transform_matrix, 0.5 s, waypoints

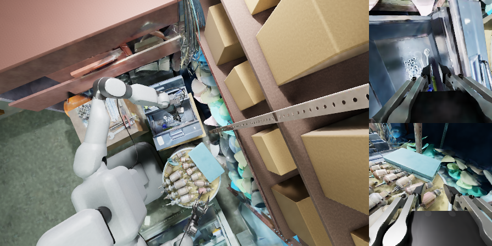R 377 -274 99, 74 41 -54, 55 -82 14, 49. L 449 265 -52, 14 -45 -88, -29 -87 40, 19. Camera 427 138 1230, 3 7 -100, 90 -44 0
right matrix: 0.382 0.554 0.739 0.377 0.400 -0.820 0.409 -0.274 0.833 0.139 -0.535 0.099; gripper: 0.049
left matrix: 0.946 -0.293 0.140 0.449 -0.201 -0.868 -0.455 0.265 0.255 0.402 -0.880 -0.052; gripper: 0.019

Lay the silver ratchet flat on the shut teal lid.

right matrix: 0.383 0.554 0.740 0.377 0.399 -0.821 0.408 -0.274 0.833 0.139 -0.535 0.099; gripper: 0.050
left matrix: 0.948 -0.288 0.136 0.447 -0.199 -0.869 -0.452 0.255 0.248 0.402 -0.881 -0.140; gripper: 0.017
